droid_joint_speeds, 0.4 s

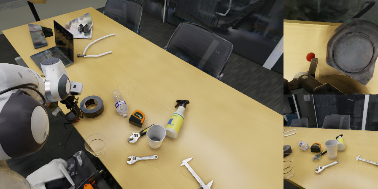R joints 44 5 16 -133 -1 136 54, 252 443 46, -4 -1 -100, -10 99 0, 84. Camera 182 -212 805, 43 51 -75, 76 -65 0

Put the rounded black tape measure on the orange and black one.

[0.00, 0.07, -0.01, -0.01, -0.02, 0.07, 0.02, 0.00]
